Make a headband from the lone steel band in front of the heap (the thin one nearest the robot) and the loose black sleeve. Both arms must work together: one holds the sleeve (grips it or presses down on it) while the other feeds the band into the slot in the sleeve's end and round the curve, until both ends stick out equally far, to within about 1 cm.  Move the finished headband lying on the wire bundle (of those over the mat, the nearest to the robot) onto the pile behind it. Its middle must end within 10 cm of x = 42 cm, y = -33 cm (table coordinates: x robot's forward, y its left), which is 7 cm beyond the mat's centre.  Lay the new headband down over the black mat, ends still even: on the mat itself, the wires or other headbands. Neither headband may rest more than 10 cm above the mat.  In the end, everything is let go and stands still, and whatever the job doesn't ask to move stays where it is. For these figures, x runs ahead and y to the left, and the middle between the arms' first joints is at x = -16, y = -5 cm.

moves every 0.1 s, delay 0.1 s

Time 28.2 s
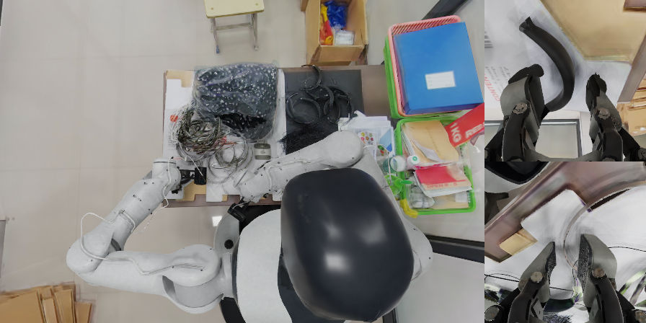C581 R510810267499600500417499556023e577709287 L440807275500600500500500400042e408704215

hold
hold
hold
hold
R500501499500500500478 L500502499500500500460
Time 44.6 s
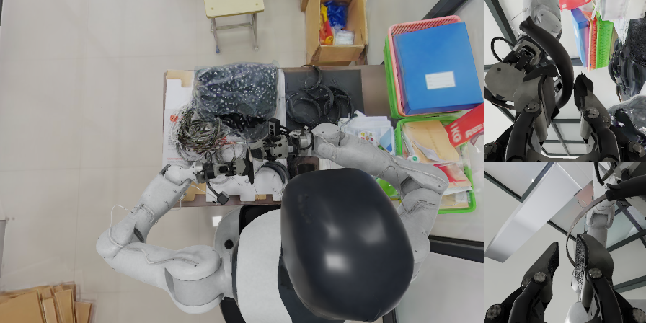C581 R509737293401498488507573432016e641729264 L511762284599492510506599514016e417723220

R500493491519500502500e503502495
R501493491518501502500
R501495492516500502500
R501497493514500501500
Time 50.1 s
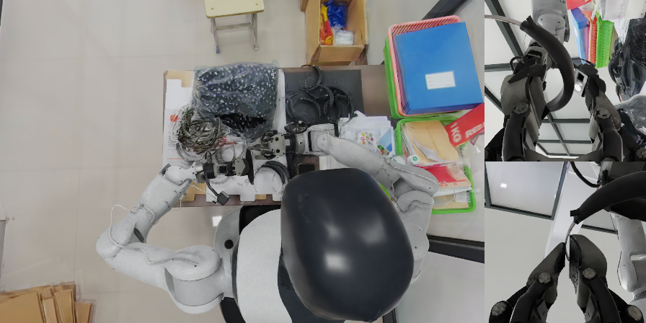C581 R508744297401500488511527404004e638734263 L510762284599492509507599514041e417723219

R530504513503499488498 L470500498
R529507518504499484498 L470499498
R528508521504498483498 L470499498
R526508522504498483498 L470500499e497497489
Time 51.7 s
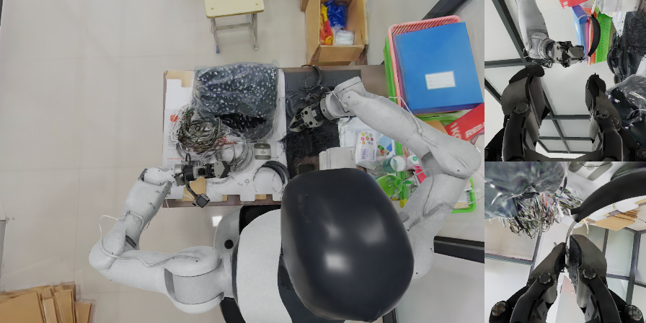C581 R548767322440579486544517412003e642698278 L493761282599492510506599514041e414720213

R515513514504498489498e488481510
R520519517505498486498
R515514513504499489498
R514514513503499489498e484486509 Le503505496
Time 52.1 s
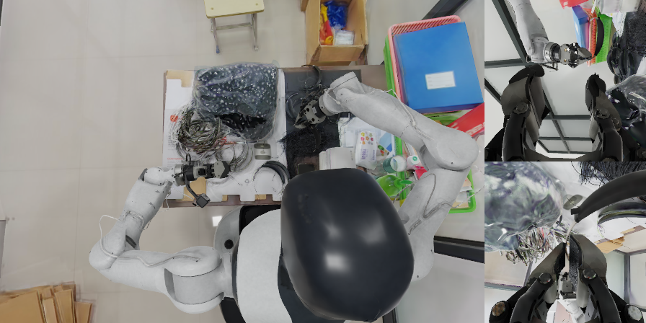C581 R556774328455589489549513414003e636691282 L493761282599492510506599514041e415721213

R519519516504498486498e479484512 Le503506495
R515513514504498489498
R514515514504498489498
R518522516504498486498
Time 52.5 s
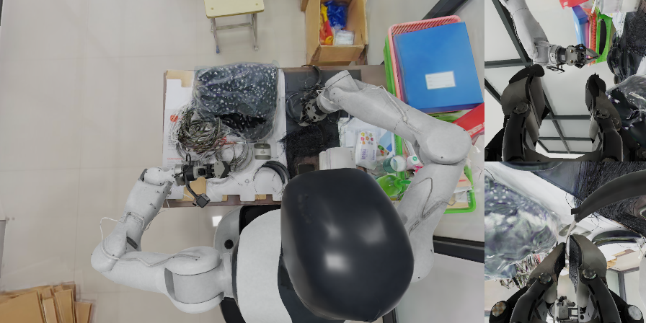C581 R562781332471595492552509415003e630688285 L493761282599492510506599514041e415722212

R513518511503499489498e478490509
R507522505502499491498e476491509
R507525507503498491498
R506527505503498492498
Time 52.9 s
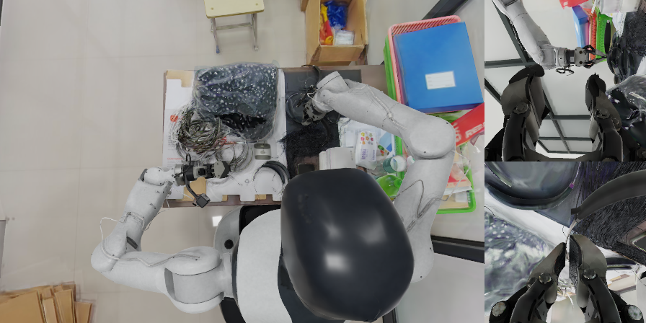C581 R567790336486599495555504416003e622686289 L493761282599492510506599514041e415722212

R503518502502499495498
R500514501501499496498e482496505
R500513502502500496498e479494505
R501511503502499496498 Le503505496
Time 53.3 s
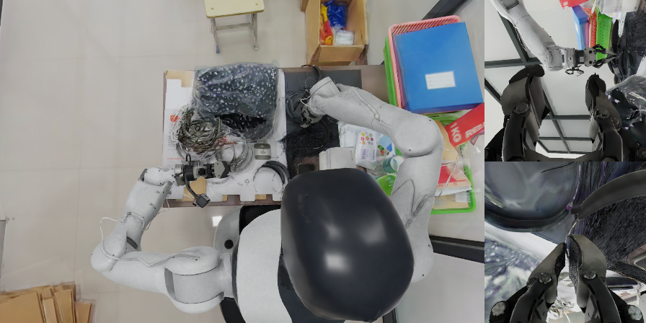C581 R567798336493600497556502417003e616688291 L493761282599492510506599514041e415722212

R501509503501499497498 Le503505496
R500509502
R500507501501500498498e487497502
R500506502e486495502
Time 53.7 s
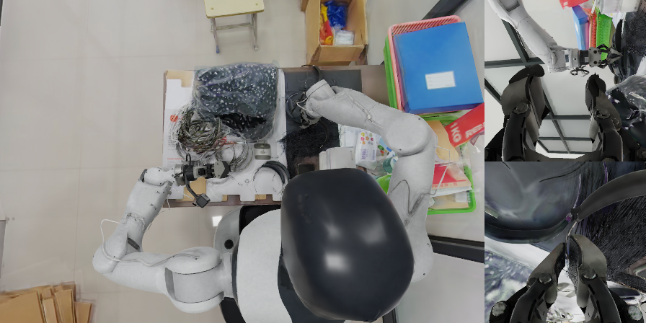C581 R568802336496600498556500417003e612689292 L493761282599492510506599514041e416723211

R500504503502499498498
R500504504502499498498
R499504502
R499503501
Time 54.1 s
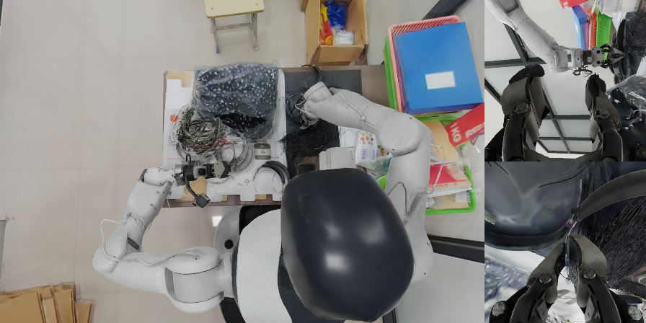C581 R568804337498600499557500418003e608688292 L493761282599492510506599514041e416723211

R500501502e493497501
R500500502e493496501
R500498503
R499498503
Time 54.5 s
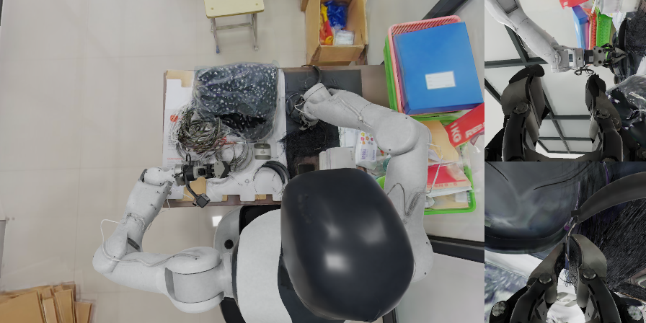C581 R568806336499600499557500418003e607688293 L493761282599492510506599514041e416723211

R498498503
R498498503
R499498502
R499498502
R499498502
R499498502
R499498502
R499498502
R499499501
hold
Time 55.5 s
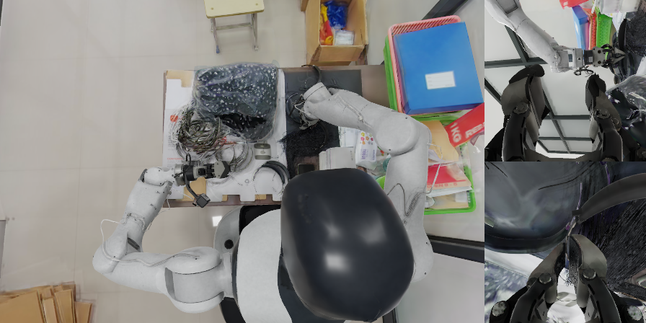C581 R568805337499600500557500418003e606688293 L493761282599492510506599514041e416723211

hold
R499500501500500499516
R499500500500500499516
R501500500500500500512
hold
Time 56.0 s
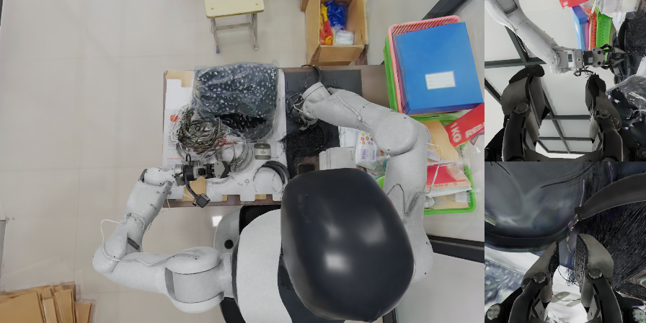C581 R568805337499600500557500418017e606688293 L493761282599492510506599514041e416723211

hold
hold
hold
R501488500
R500476500
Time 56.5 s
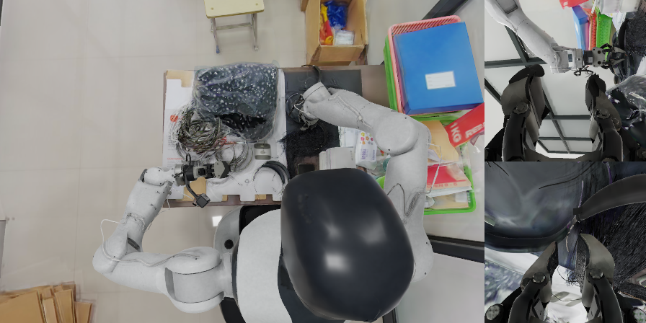C581 R568804337499600500557500418018e606686292 L493761282599492510506599514041e416723211

R500465502503500495500
R500460502506500492500
R498458501508499490500
R499458501509499488500e481461492
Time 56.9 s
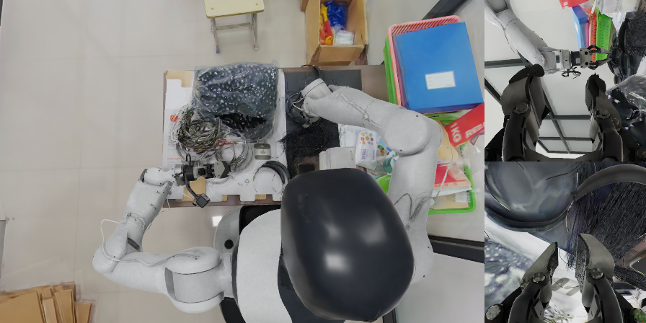C581 R569791337507600505556500417018e606676291 L493761282599492510506599514041e416723211

R498475500505499493500e485475494
R500492501502499498500
R502501500
hold
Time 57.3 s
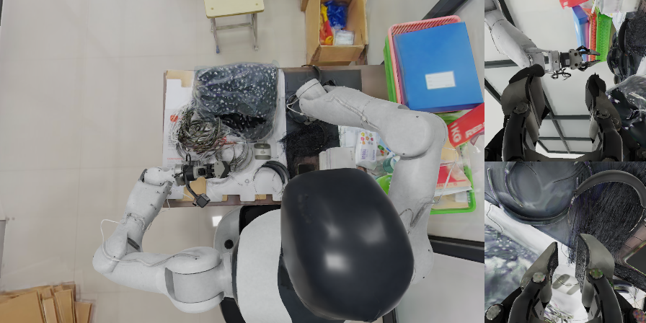C581 R568782337515598511557501418018e603668289 L493761282599492510506599514041e416723211

hold
hold
hold
hold
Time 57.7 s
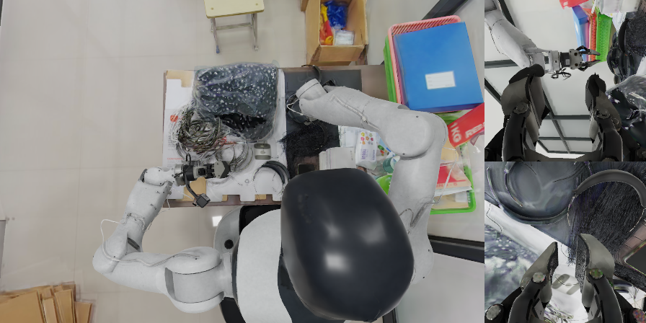C581 R568782337515598511557501418018e603668289 L493761282599492510506599514041e416723211

hold
hold
hold
hold
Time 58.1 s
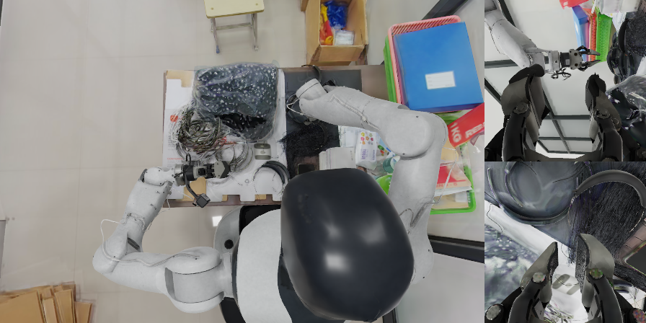C581 R568782337515598511557501418018e603668289 L493761282599492510506599514041e416723211

hold
hold
hold
hold
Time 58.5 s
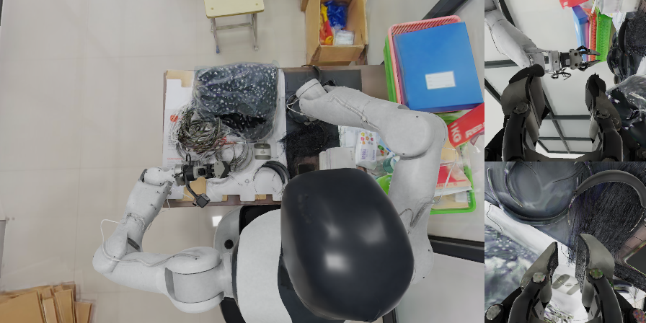C581 R568782337515598511557501418018e603668289 L493761282599492510506599514041e416723211

done
